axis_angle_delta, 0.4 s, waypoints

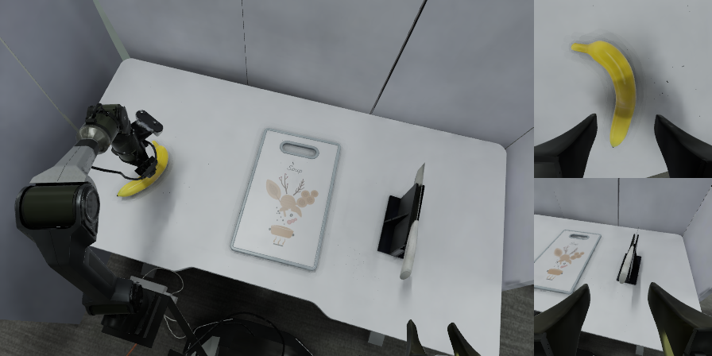R 115 -275 266, 86 19 -47, 24 -97 3, 60. L 311 408 90, -1 1 -100, -41 -91 0, 62. Camera 23 -11 945, 37 11 -92, 29 -96 0

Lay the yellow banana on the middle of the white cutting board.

right position: -0.2 0.1 -0.5; rotation: 0.41 0.90 0.17 0.9; gripper: 6.0
left position: 0.8 -0.3 -6.2; rotation: 0.16 -0.69 0.70 5.2; gripper: 6.0
